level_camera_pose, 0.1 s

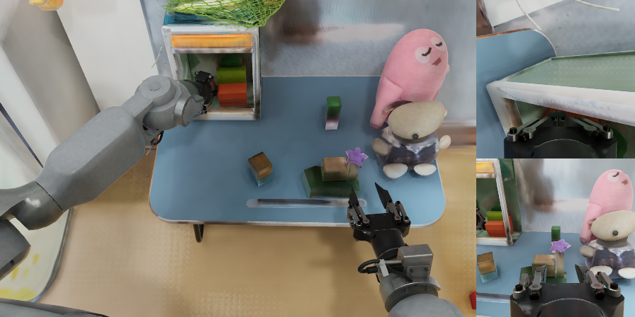R 189 756 421, -8 34 94, 100 0 8, 45. L -96 838 751, 27 67 69, 24 -75 62, 0. Camera 870, -5 84 55, 100 6 0
R547689355492534594600500508045 L476709438527567569524425562000

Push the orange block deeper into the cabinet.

R547689355492534594600500508043 L480710438529567569526425561000
